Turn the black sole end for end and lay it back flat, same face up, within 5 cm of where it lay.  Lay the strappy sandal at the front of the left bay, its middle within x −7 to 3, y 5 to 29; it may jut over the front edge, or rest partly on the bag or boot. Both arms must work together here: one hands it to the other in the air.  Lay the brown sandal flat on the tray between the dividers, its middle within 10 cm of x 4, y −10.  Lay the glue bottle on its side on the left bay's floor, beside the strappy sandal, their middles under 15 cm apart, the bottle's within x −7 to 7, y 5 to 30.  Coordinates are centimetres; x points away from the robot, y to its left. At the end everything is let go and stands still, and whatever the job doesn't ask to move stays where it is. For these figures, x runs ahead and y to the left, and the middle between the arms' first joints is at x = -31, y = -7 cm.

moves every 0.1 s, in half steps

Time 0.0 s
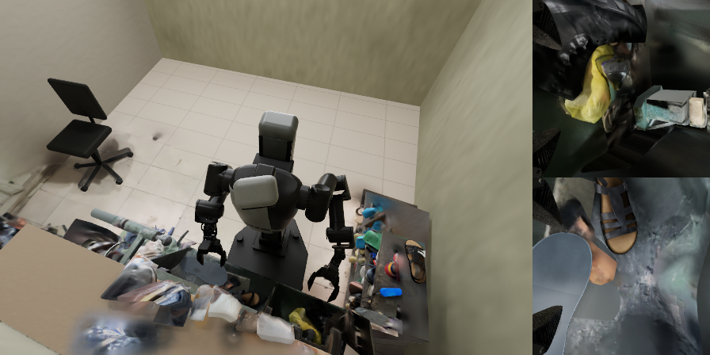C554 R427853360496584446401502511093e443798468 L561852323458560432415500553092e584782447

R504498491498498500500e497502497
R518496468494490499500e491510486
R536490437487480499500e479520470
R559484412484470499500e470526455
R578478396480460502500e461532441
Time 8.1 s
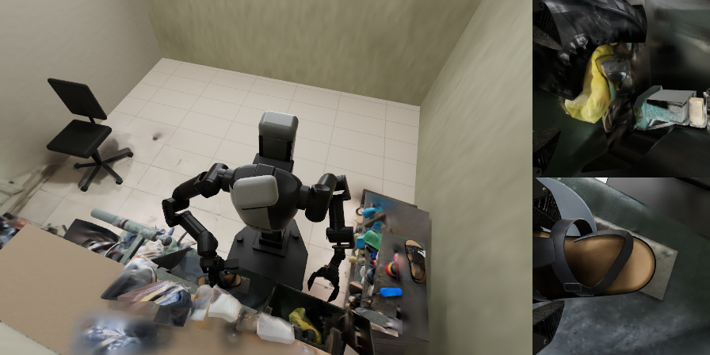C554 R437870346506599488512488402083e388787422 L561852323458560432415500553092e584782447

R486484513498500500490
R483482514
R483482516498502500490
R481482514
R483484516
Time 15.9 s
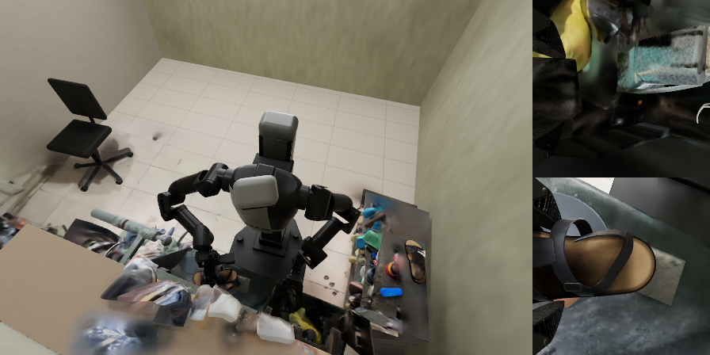C554 R432865350505599487512486402083e383782427 L526864313479560423404500527072e598793417

L512484548498508500490
L514486548500508500490
L508492527
L511470530e516470525
L514448546
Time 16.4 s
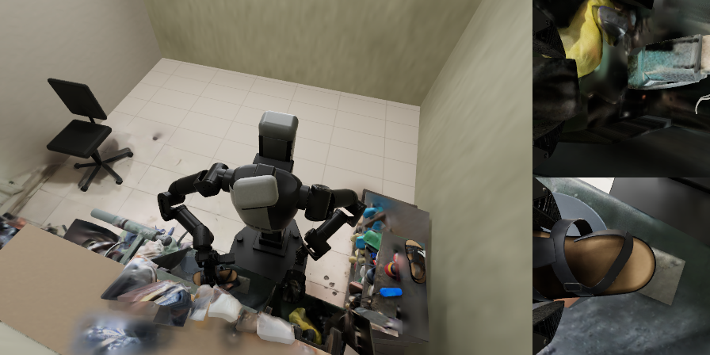C554 R432865350505599487512486402083e383782427 L528859324475560424405500531072e604785422

L509462535
L504486511
L502494498
L501496496
L501496496
L501496496
L500496498
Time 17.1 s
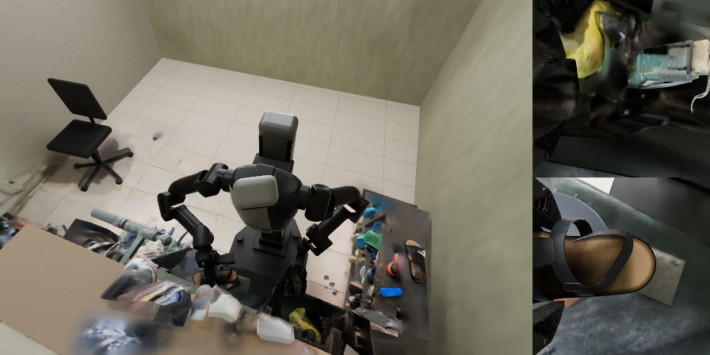C554 R432865350505599487512486402083e383782427 L529856327475560424405500531072e607781425

hold
hold
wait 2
L485492526498506498490
L472482551498510498490
L464482569500514500490
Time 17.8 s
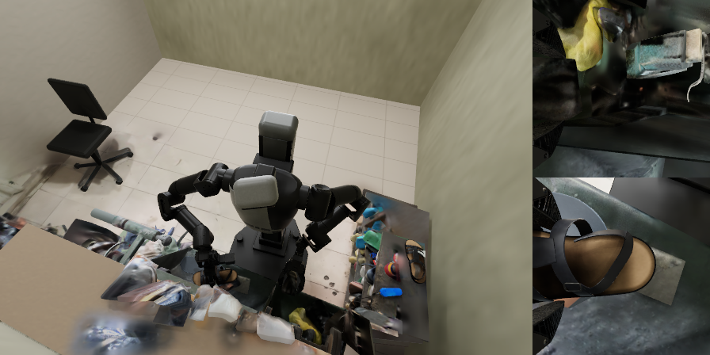C554 R432865350505599487512486402083e383782427 L526853332472558423406502535072e608779426

L475490546500510502490
L468494542500508502490
L455492546500510500490
L445492557500512500490
L463496538500508500490
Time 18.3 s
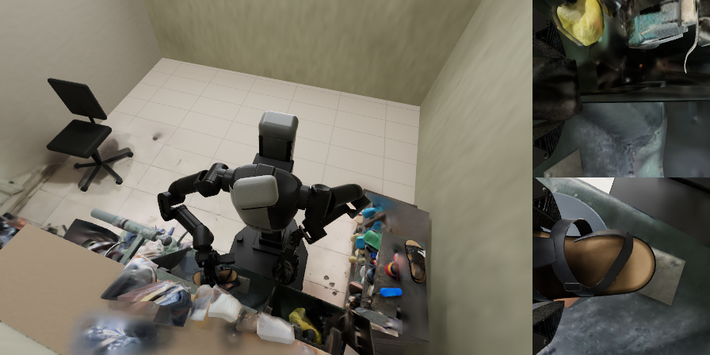C554 R432865350505599487512486402083e383782427 L516851343466557426410502543072e608777428

L457504528502508500490e480516512
L442508525500510500490e470530511
L426506528500512502490
L451506521502508500490
L452514504500510500490
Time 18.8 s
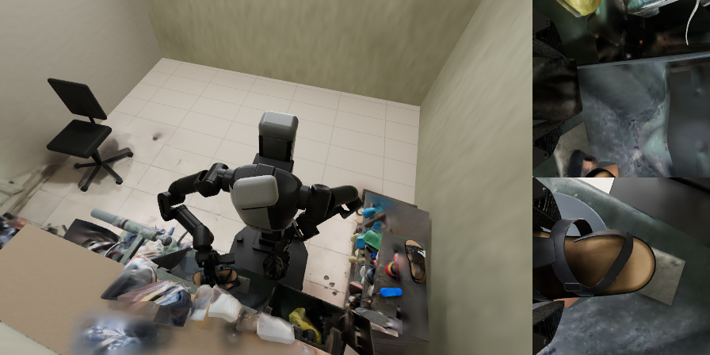C554 R432865350505599487512486402083e383782427 L504852349460558429414503551072e602783429

L441524492500514498490
L430530488500516498490
L453516490498510500490
L459520480500508500490
L453532471500512498490
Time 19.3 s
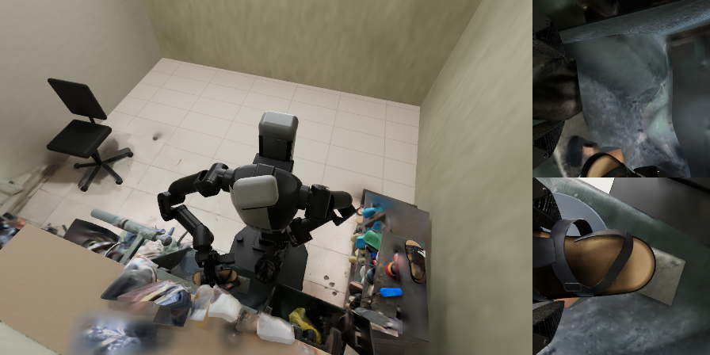C554 R432865350505599487512486402083e383782427 L491859346453558433420505560072e595792423

L445536461500514498490
L464524475500510498490
L465524471500510498490
L460536464500512498490
L455538450500514498490e459534460
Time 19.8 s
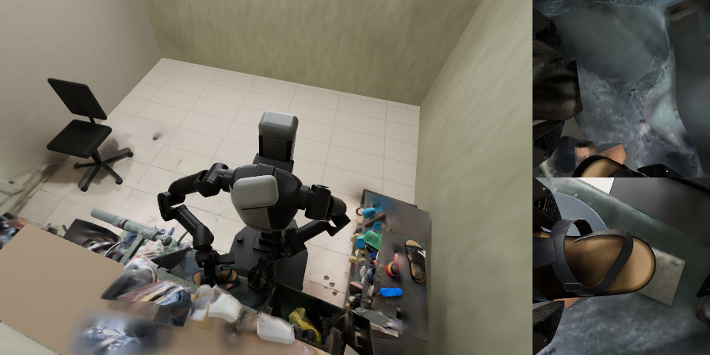C554 R432865350505599487512486402083e383782427 L481867337447559439428506569072e587801414

L469524468500510500490
L472524465500506500490
L465534458500510500490
L456536448500512498490
L472524463500508498490
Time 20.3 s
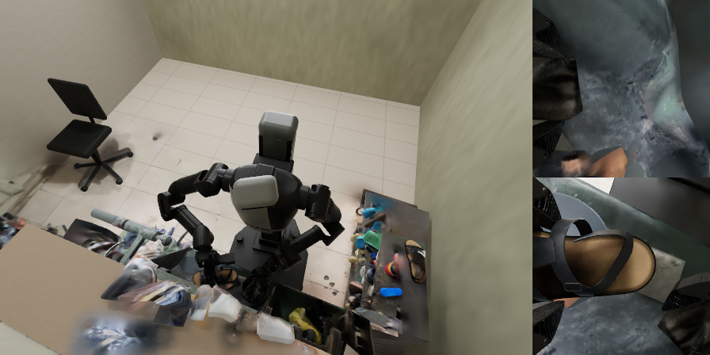C554 R432865350505599487512486402083e383782427 L473874327443559443434507575072e580807405

L479522478500506500490
L481530486
L483532485
L486528491
L491516498500502500520
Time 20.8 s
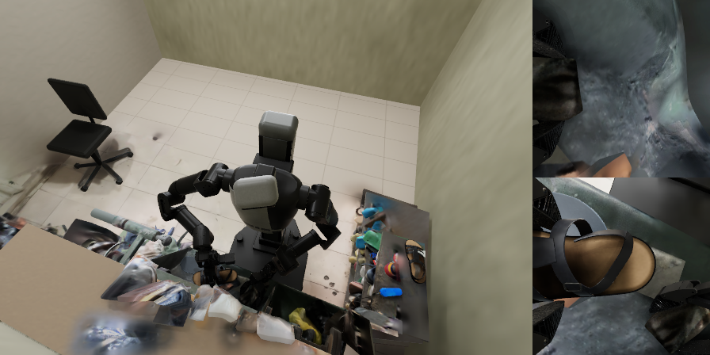C554 R432865350505599487512486402083e383782427 L470881324441559445436508576072e575808401

L494506501502502500520
L496500499500500502518
L498502502502500500509
L501504504
L498504502
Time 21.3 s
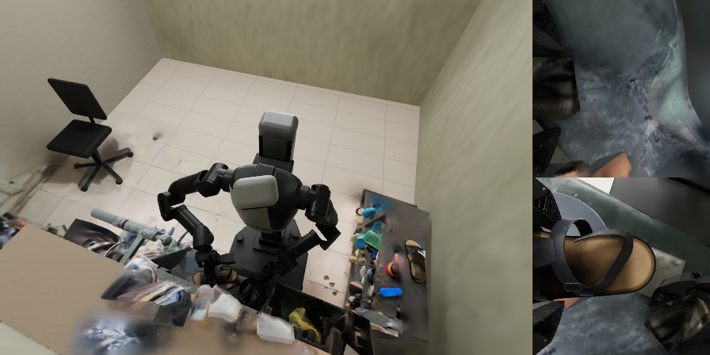C554 R432865350505599487512486402083e383782427 L469881324441559445436507577092e575809400

hold
hold
L505484505
L510468510
L513456512
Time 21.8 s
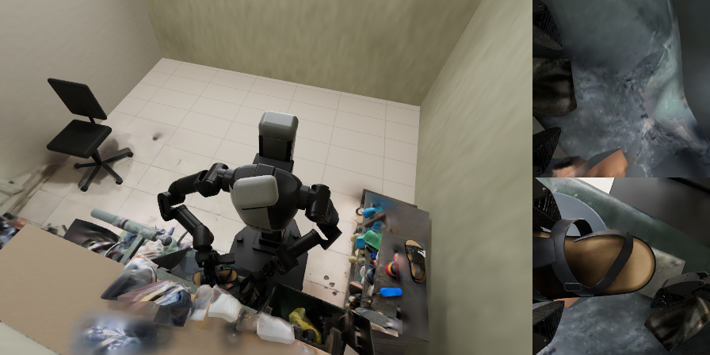C554 R432865350505599487512486402083e383782427 L470877325441559445436507577092e577808401

L514456516500502500500
L509440523498508500500
L506426529500514500500
L500452520500510500500
L501482504
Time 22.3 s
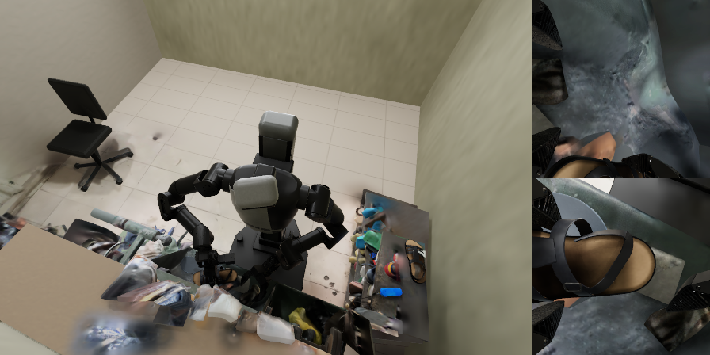C554 R432865350505599487512486402083e383782427 L471864330437559449441507581092e584805401

L503502503
L504502501
L502502502
L502502502
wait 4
L495486524499516504500
L490472549499532506500
L484470559497536507500
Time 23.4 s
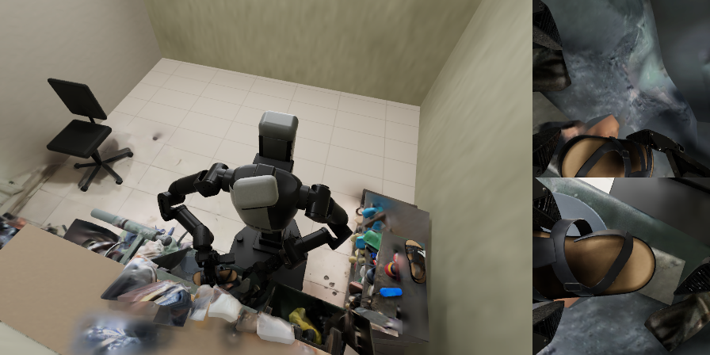C554 R432865350505599487512486402083e383782427 L470861336429557459453506588092e589803399

L476468558495536507500
L466476560495536507500
L459480558493534508500
L469488539495522505500
L463498537497520503500
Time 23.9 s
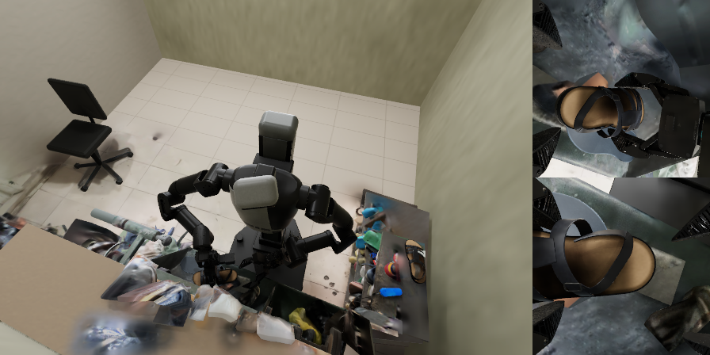C554 R432865350505599487512486402083e383782427 L462857350418552477478508597092e593801393

L451500539495522505500
L457498530497516505500
L465510509500508502500
L464516495
L465514491e464518504
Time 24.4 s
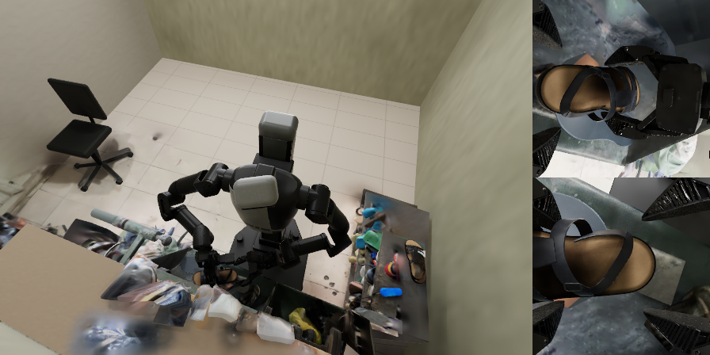C554 R432865350505599487512486402083e383782427 L453859354415551484487509599092e587804390

L470510494e469516507
L476508493
L481508496
L483502497
L485502497
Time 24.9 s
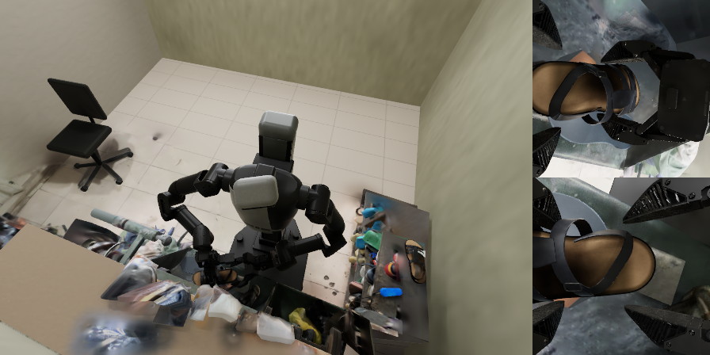C554 R432865350505599487512486402083e383782427 L448862353415551484487509599092e582806390

L485502495
L485504497
L485502497
L489502498
L491498498498500502460
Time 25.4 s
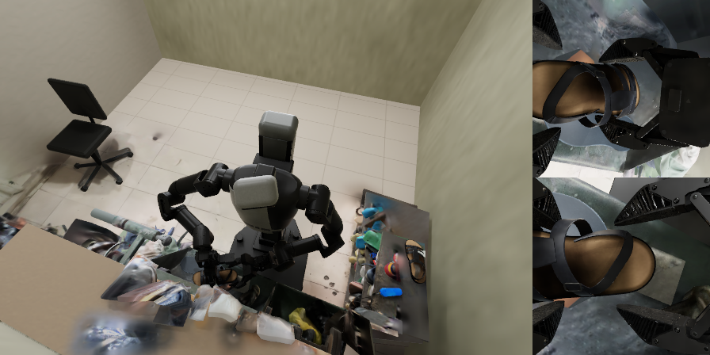C554 R432865350505599487512486402083e383782427 L446863353415550484487509599089e579807390

L494496499498500500460
L496496499500500500460
L497496497500500500474
L497496497500500502474
L497496497500500502474
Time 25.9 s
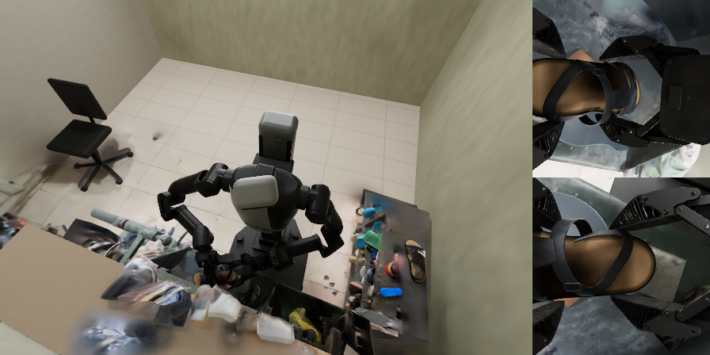C554 R432865350505599487511486402083e383782427 L446863353415551484487509599073e579807390

L497496497
L498496498
L498498498
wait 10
R502500502500500500514
R502500502500500500511
R502500502500500500509
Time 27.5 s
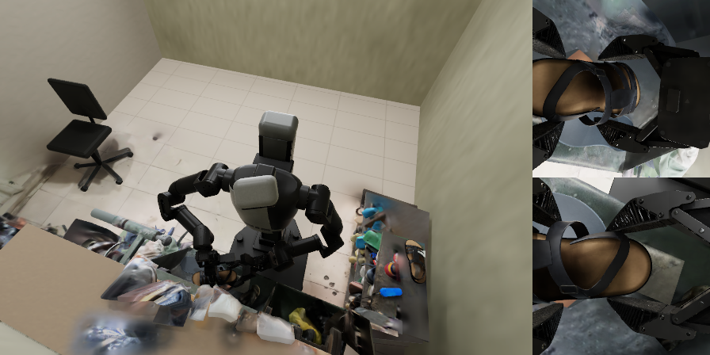C554 R432865350506599487512486402090e383782427 L446863352415550484487509599073e579807390

R496500501500502500505
R496500499
R495500497
R495500497
R496500499
R496488501
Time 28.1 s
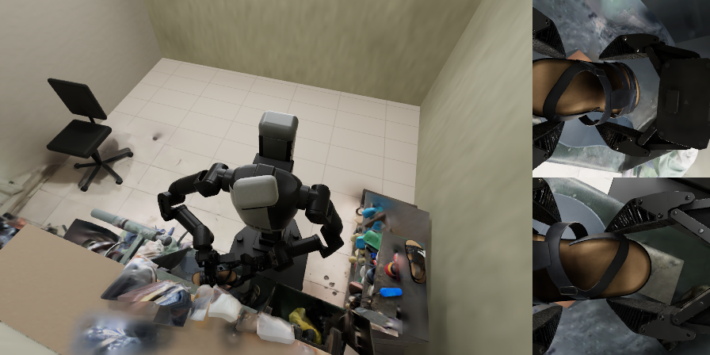C554 R432865351506599487511486402092e383781427 L445863352415550484487509599073e579807390

R497476503
R498470502
R498468502
R498468502
R500468502
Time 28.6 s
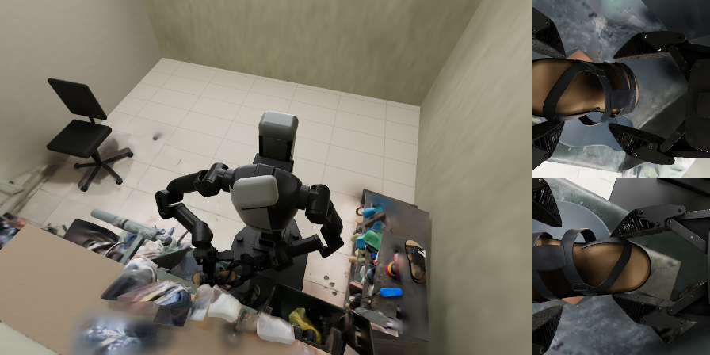C554 R431858352505599487511486402092e381779427 L446863353415550484487509599073e579807390

R500474502
R500474502
R499472504
R498468502
R499468504
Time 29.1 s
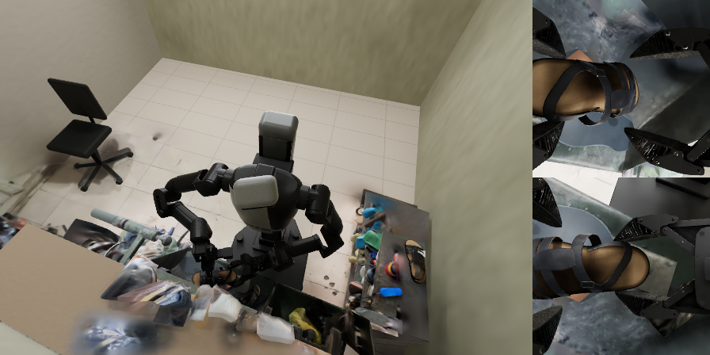C554 R431851353505599487511486402092e379776428 L446863353415550484487509599073e579807390

R501468504
R501468504
R500472502
R500484500
R500496500
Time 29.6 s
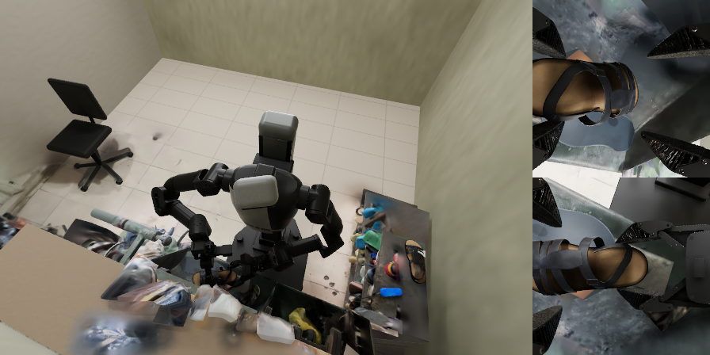C554 R431845353505599487511486402092e378774428 L446863353415550484487509599073e580807390

hold
hold
L529492504502498500490
L559484506504498501490
L573484507
L547490502502498500490
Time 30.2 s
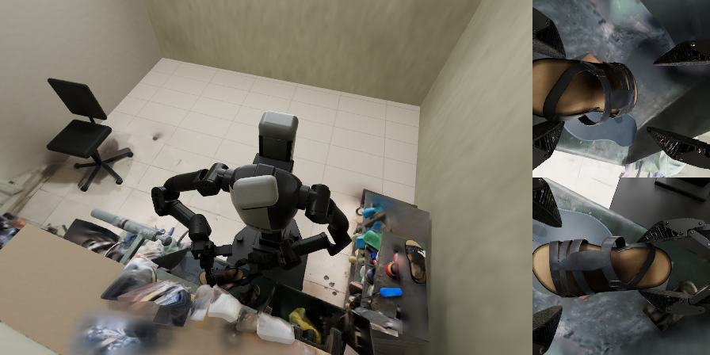C554 R431845353505599487511486402092e378774428 L456861354415550484486507599073e589803392

L546488507504498501490
L559482508506498501490
L575484507
L547488502502500500490
L548488504502498502490
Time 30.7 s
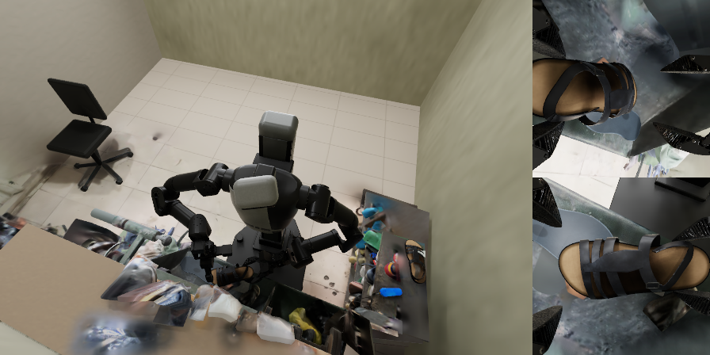C554 R431845353505599487511486402092e378774428 L469857356415550485485503599073e600795393

L559484508505496503490e547460521
L574486511504494501490e556448523
L548492506
L548492506500494502490
L559486508499492504490
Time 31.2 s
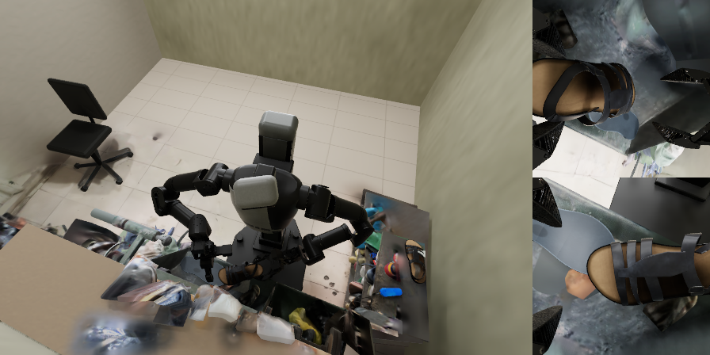C554 R431845353505599487511486402092e378774428 L482853358414547482480501598073e611785397

L575490515500490502490
L550494512500494502490
L548494512500494502490
L561490509499488504490
L575494517500488502490
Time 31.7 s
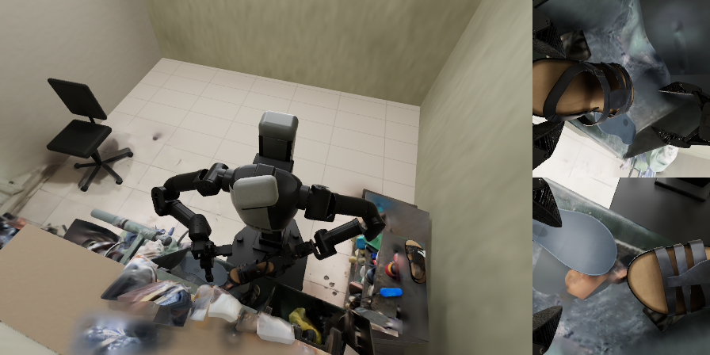C554 R431845353505599487511486402092e378774428 L495850360414544474472501596073e620773397

L550500514502494500490
L549500510500492502490e514468507
L562494505497486507490e515464511
L578502512497484505490
L551504510498490500490
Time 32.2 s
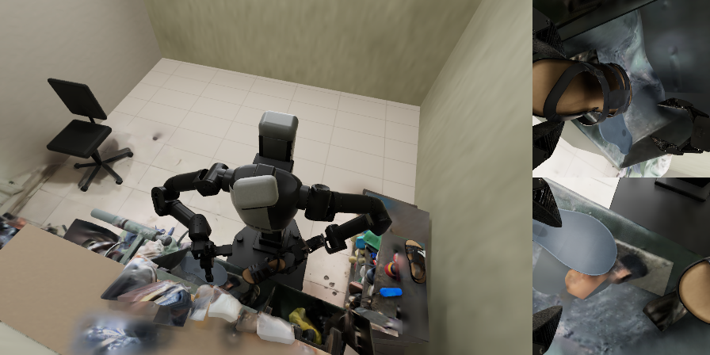C554 R431845353505599487511486402092e378774428 L511848362416540464461501592073e624762398

L551506508500488500490
L564500501497484505490
L577506506497482505490
L550508506498488502490
L550508504498486502490
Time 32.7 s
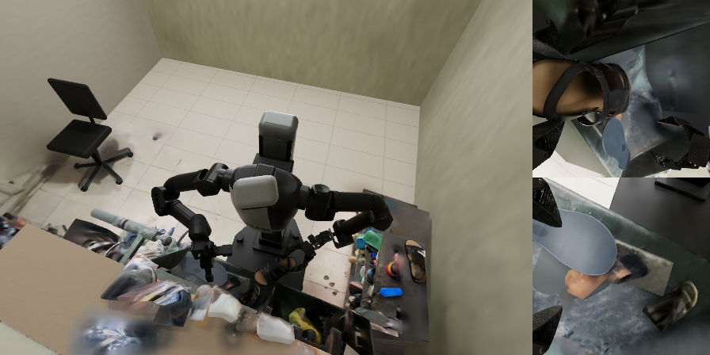C554 R431845353505599487511486402092e378774428 L525848363420535452449501586073e625759402

L563502499495480505490
L573508505497478505490e491504553
L558516504498472502490e484512569
L549522500500464502490
L528524498502460502490
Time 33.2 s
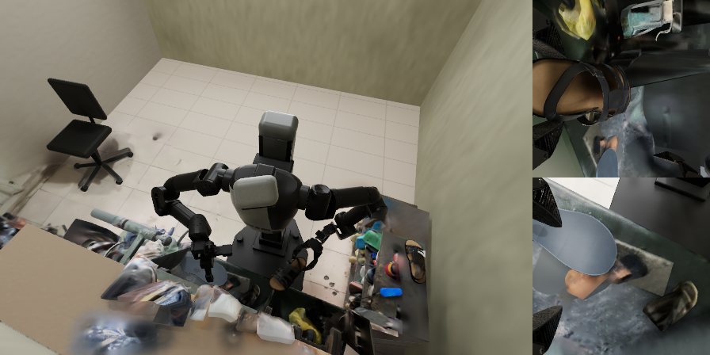C554 R431845353505599487511486402092e378774428 L539850362433531432429500570073e621762415

L514528499504462499490
L499528496503462497490
L495530495503462497490
L486530493504462499490
L485534489505462497490
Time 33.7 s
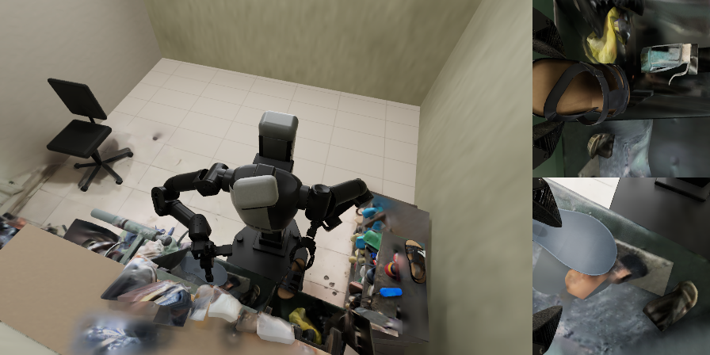C554 R431845353505599487511486402092e378774428 L540858361461536415409500542073e610770432

L477542480507464496490
L471548471510466498490
L465548460510478498490
L463546453510488500490e453542508
L474528463506496501490e470528502
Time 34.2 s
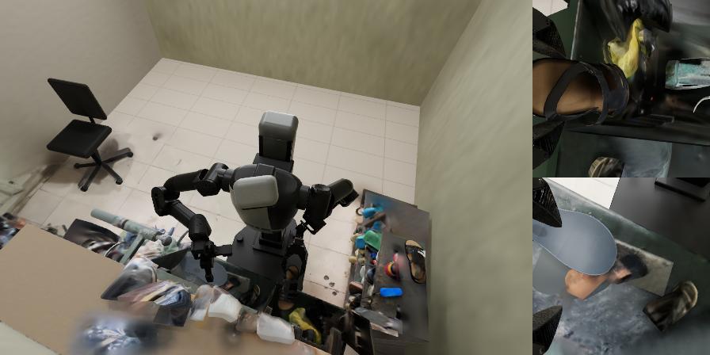C554 R431845353505599487511486402092e378774428 L533870354479545413403500523073e597780438

L476528464508496498490
L473544461512496498490
L474534463508496498490
L482524475508498498490
L489526488510500498490
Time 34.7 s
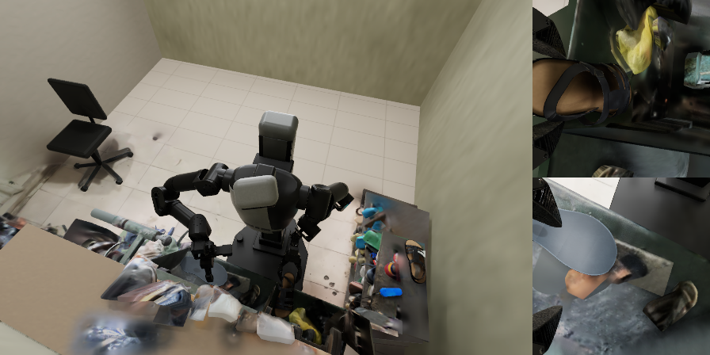C554 R431845353505599487511486402092e378774428 L529878348483553417402500520073e592786437

L491524488508500498490
L494516491504500499520
L497506497502500500520
L498504500502500500518
L500504500500500500508
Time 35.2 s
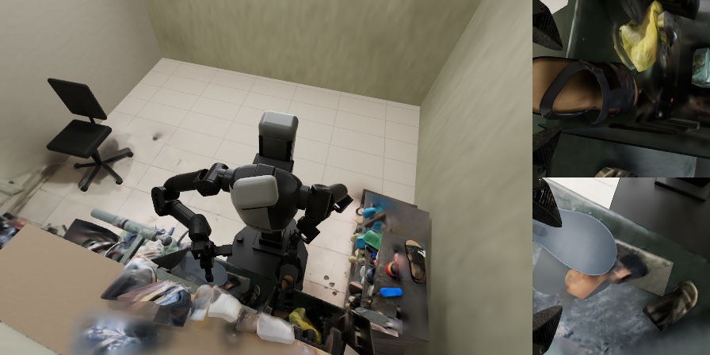C554 R431845353505599487511486402092e378774428 L528881346483555418402500520091e591788435

hold
hold
hold
hold
L503482505
L506464511
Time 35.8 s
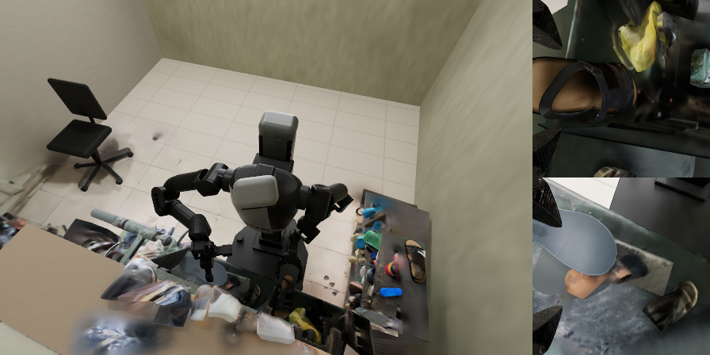C554 R431845353505599487511486402092e378774428 L528879347483554418402500520092e592786436

L516444517
L523436522
L530426526
L535420529e546424523
L522450518e524448517
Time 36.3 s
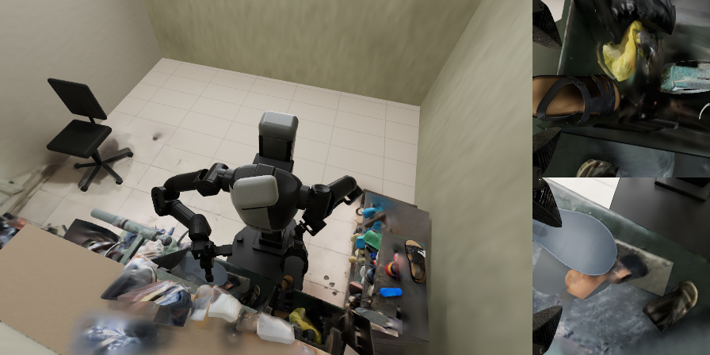C554 R431845353505599487511486402092e378774428 L533862352483554418402500520092e602774440

L510486508
hold
hold
hold
L536474496509510496500
L572448491519520492500
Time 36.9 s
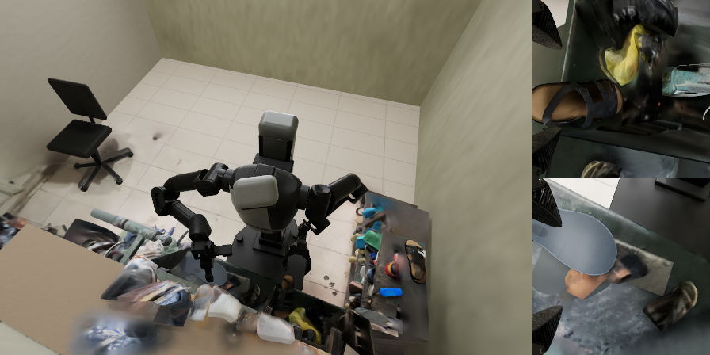C554 R431845353505599487511486402092e378774428 L539859352481559422403500524092e607765437

L588428479518526490500
L586430482519526492500
L576442484516524490500
L568454484512522491500e520382469
L567462486512520491500e498396498
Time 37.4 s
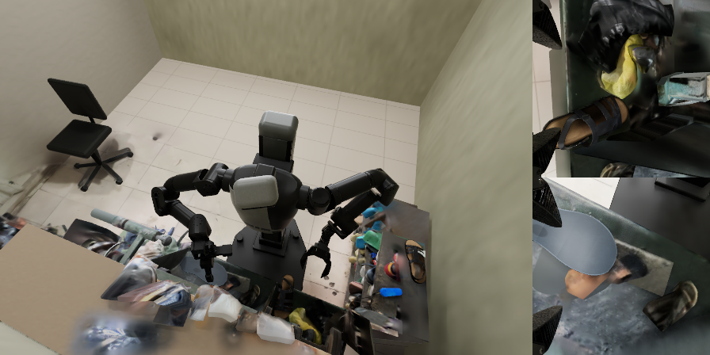C554 R431845353505599487511486402092e378774428 L558845349470572438410500544092e624734421

L548476488507510492500
L547478488505512493500
L557480490509518492500
L574476482508520488500
L576478482508522488500
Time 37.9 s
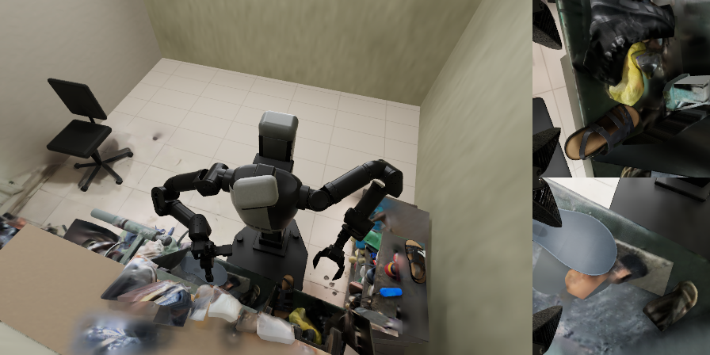C554 R431845353505599487511486402092e378774428 L571840347465578449418501557092e622719422

L578482481508522488500
L570486483506520491500
L570486481506520491500
L574484482508522490500
L570486483506520491500
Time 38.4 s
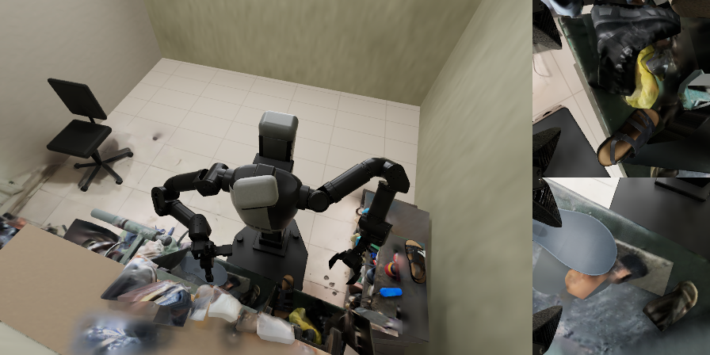C554 R431845353505599487511486402092e378774428 L587836343462584462431501573092e621712419

L570488483504520489500e501498494
L570488483506524491500e504504491
L565488478504520491500
L566490476504520491500
L568492482504524491500
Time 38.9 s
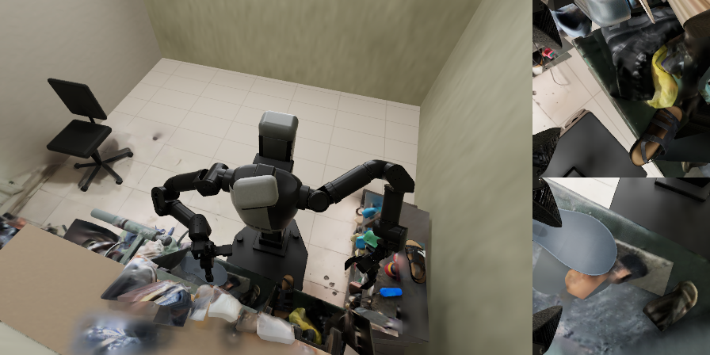C554 R431845353505599487511486402092e378774428 L604833340462589475448501585092e622713415

L570494481504522491500
L568498484504520491489
L572500481502522491489
L572502481502522491490
L572504481502522491486
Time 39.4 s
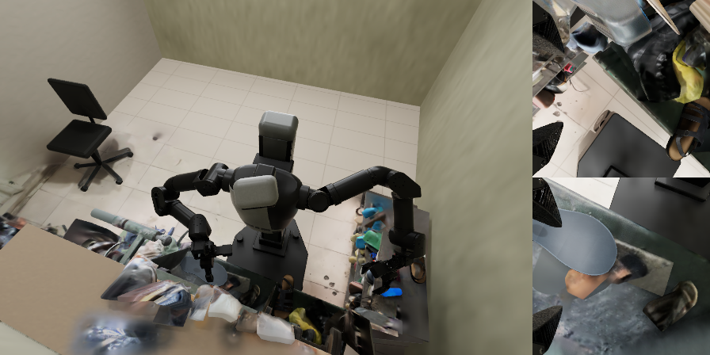C554 R431845353505599487511486402092e378774428 L621833337465593486466501594080e625716408

L571506479500522492489
L574508480500522492492e514538470
L574508482502522491487e511542467
L573508478500522492490
L567508480500520492492
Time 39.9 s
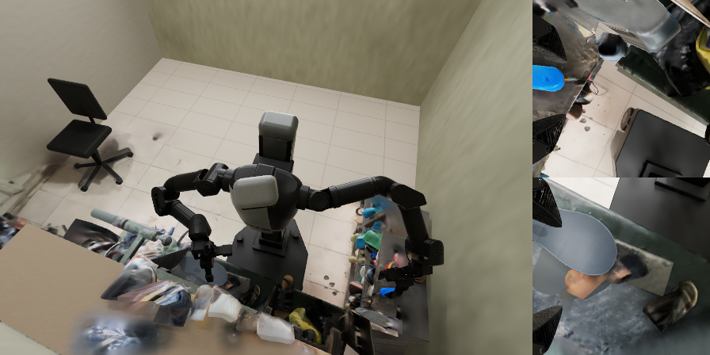C554 R431845353505599487511486402092e378774428 L639835333470595495487502599063e628725399

L545506488501512494500
L535504491501510496490
L533504493501512496490
L535506491501510496492
L527504492500508498500
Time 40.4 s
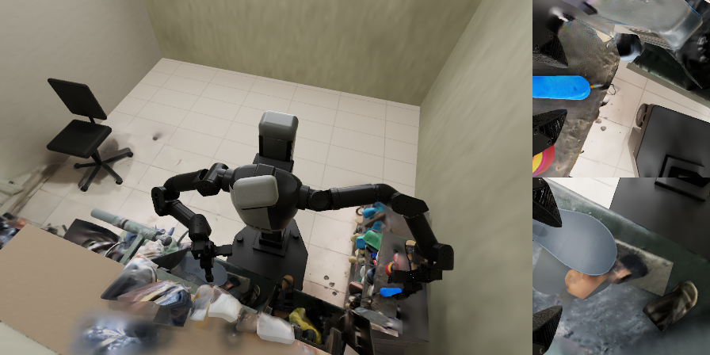C554 R431845353505599487511486402092e378774428 L648836331473596498497501600052e629730391

L521504493500506498500
L518504496502504498500
L514502497502504498500
L511502496500506498500
L511502496
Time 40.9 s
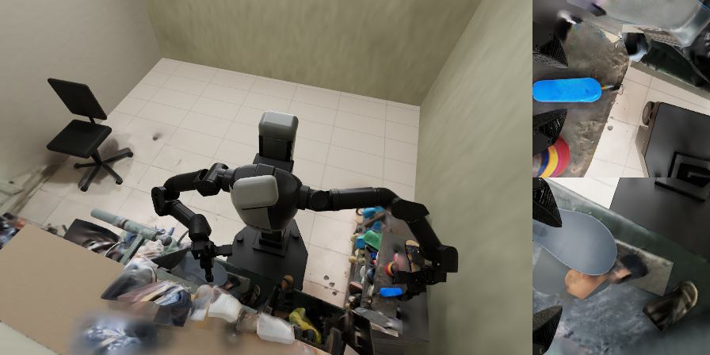C554 R431845353505599487511486402092e378774428 L652836330475597500501501600052e629732388

L511504496500504498500
L509502496
L503502497
hold
hold
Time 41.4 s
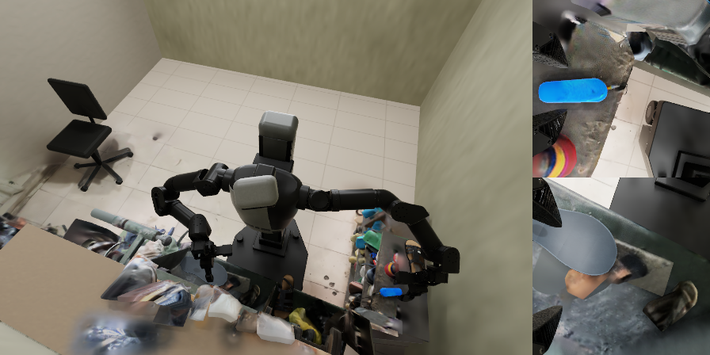C554 R431845353505599487511486402092e378774428 L654837330476597500502501600052e628734386

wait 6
L497518503
L493536506500498500500
L492544510
L493544514504498499500
L494536511
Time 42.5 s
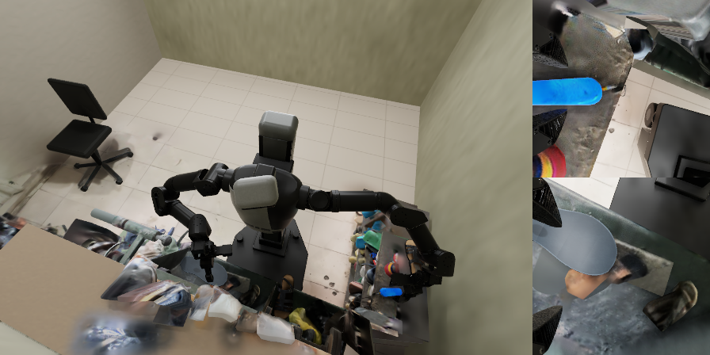C554 R431845353505599487511486402092e378774428 L652845330476597499501501600052e628736383

L496528509
L497524505
L497524505
L499516504500498500462
L501506504500498500462
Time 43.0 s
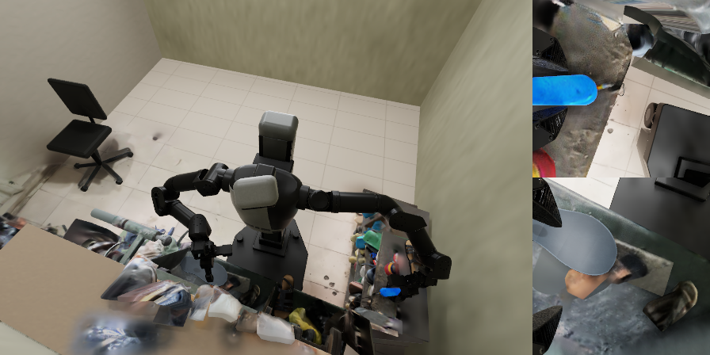C554 R431845353505599487511486402092e378774428 L651850330475597499501501600040e628737381

L503502503502500500470
L503500503502500500478
L503500503502500500478
L501500504500500500478
L501482504
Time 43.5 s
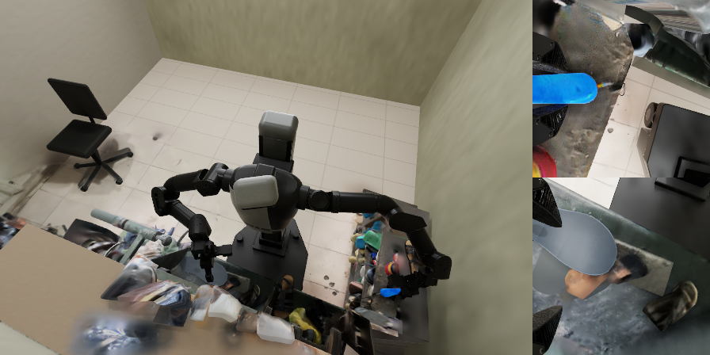C554 R431845353505599487511486402092e378774428 L651849331475597500501501600037e628737382

L501464504
L488430501
L471404500
L478432494
L492474493
